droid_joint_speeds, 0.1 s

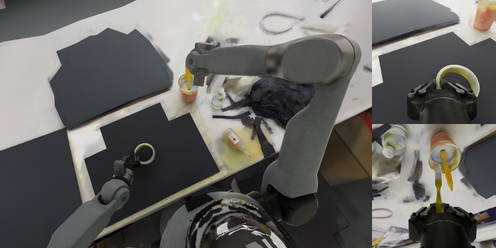R joints -109 -73 52 97 6 -8 -39, 639 -282 283, 60 -28 -75, 51 86 8, 18. L joints 36 -17 43 -126 -77 19 -32, 421 156 50, 62 -33 -71, -46 -89 0, 12. Camera 99 31 1056, 33 -15 -93, -42 -91 0

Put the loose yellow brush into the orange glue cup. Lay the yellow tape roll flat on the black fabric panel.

[0.00, 0.00, 0.00, 0.00, 0.01, 0.00, 0.00, 1.00, 0.01, 0.00, 0.00, 0.00, 0.00, -0.01, 0.00, 1.00]
